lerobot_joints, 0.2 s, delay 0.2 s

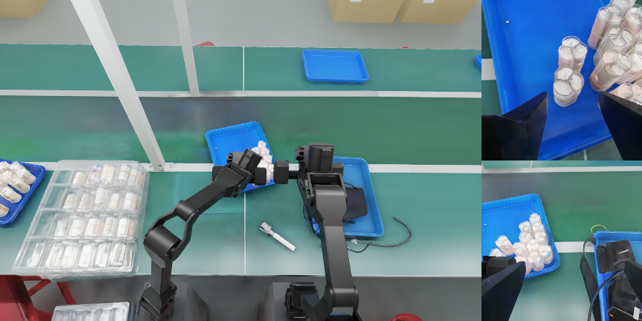R joints 0 69 75 -45 1 0, 349 -214 278, 76 -1 -65, -1 -100 0, 86. L joints -36 111 82 -26 -21 -27, 431 -29 98, 64 -3 -76, -4 -100 1, 43. Camera -83 -22 950, 56 -1 -83, 0 -100 1
{"right_j1.pos": -0.5, "right_j2.pos": 69.3, "right_j3.pos": 74.6, "right_j4.pos": -45.5, "right_j5.pos": 0.5, "right_j6.pos": 0.0, "right_grip.pos": 100, "left_j1.pos": -36.2, "left_j2.pos": 111.1, "left_j3.pos": 82.2, "left_j4.pos": -26.0, "left_j5.pos": -20.6, "left_j6.pos": -27.3, "left_grip.pos": 51}

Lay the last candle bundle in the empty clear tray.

{"right_j1.pos": -0.5, "right_j2.pos": 69.3, "right_j3.pos": 74.6, "right_j4.pos": -45.5, "right_j5.pos": 0.5, "right_j6.pos": 0.0, "right_grip.pos": 100, "left_j1.pos": -36.1, "left_j2.pos": 111.7, "left_j3.pos": 82.3, "left_j4.pos": -25.8, "left_j5.pos": -20.6, "left_j6.pos": -26.8, "left_grip.pos": 51}
